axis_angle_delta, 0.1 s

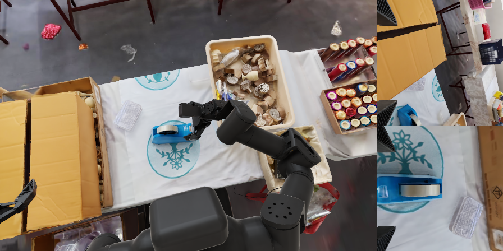R 415 -36 151, 5 56 -83, 100 -9 0, 108. L 266 441 450, 77 -28 -58, -37 -93 -4, 108. Camera 142 -19 1119, 26 -4 -96, -16 -99 0

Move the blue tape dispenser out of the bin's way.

right position: -0.3 -0.5 -0.8; rotation: -0.97 0.07 0.23 2.1
